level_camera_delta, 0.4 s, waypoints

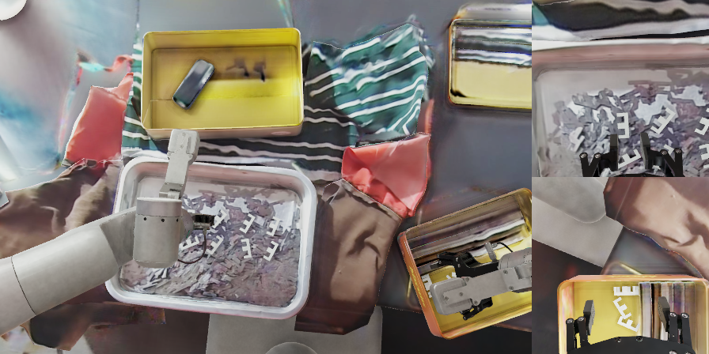R 303 898 4, -38 91 -14, -34 0 94, 69. L -136 944 124, 2 98 20, 100 0 -7, 24. Camera 1000, 0 98 21, 100 0 0

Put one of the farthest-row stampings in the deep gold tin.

R500500500500500500501 L499504494499499500499
